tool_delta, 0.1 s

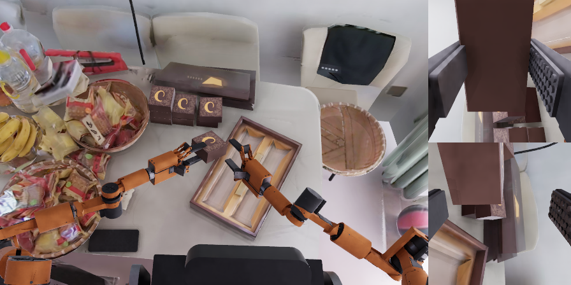R 70 1154 553, -52 33 79, 11 -89 45, 73. L -21 1170 556, 78 32 54, -11 91 -39, 42. Camera 1364, 2 89 45, 100 -2 0

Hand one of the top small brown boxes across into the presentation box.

R513484505501513497500 L500500500500500500497
